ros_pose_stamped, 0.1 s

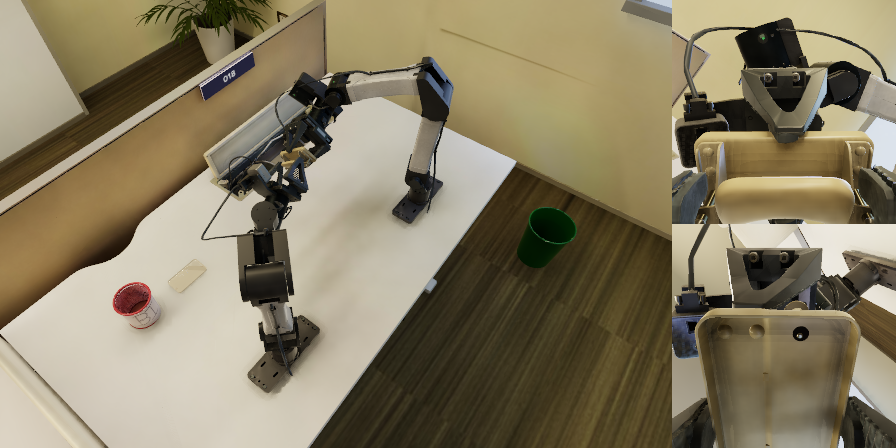R 230 -38 276, -27 95 -18, -57 -31 -77, 52. L 228 3 276, 35 -89 29, -79 -11 61, 70. Camera -343 553 1095, 36 -47 -81, -79 -61 0
right_pose: {position: {x: 0.2299, y: -0.0384, z: 0.2759}, orientation: {x: -0.753, y: 0.154, z: 0.294, w: 0.569}}
right_gripper: {position: 0.0516}
left_pose: {position: {x: 0.2280, y: 0.0028, z: 0.2758}, orientation: {x: 0.578, y: -0.152, z: 0.472, w: 0.648}}
left_gripper: {position: 0.0696}

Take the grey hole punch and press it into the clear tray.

right_pose: {position: {x: 0.2297, y: -0.0380, z: 0.2755}, orientation: {x: -0.753, y: 0.154, z: 0.294, w: 0.568}}
right_gripper: {position: 0.0403}
left_pose: {position: {x: 0.2279, y: 0.0025, z: 0.2758}, orientation: {x: 0.577, y: -0.152, z: 0.472, w: 0.648}}
left_gripper: {position: 0.0453}
